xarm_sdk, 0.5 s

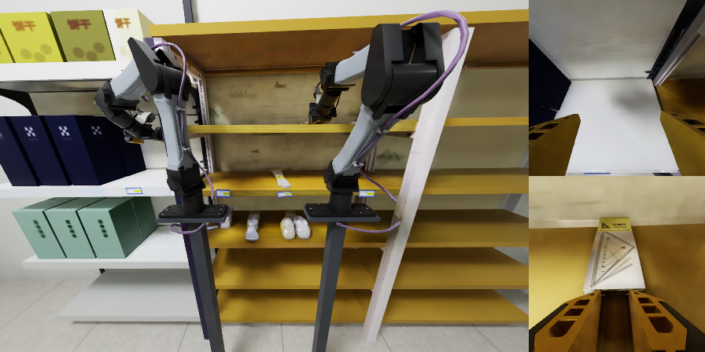R 309 -231 278, 86 -1 -51, -1 -100 -1, 30. L 272 510 209, 83 0 -56, 1 -100 1, 93. Camera -445 -4 264, 95 2 -31, 1 -100 -2
right.set_servo_cartesian([308.9, -230.8, 278.0, -179.3, -59.2, -1.3])
right.set_gripper_position(274)
left.set_servo_cartesian([272.3, 510.4, 208.8, 178.9, -56.0, 1.5])
left.set_gripper_position(848)

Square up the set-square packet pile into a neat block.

right.set_servo_cartesian([304.6, -231.8, 312.8, -180.1, -54.9, -0.5])
right.set_gripper_position(850)
left.set_servo_cartesian([272.2, 510.5, 208.8, 178.9, -56.0, 1.5])
left.set_gripper_position(850)
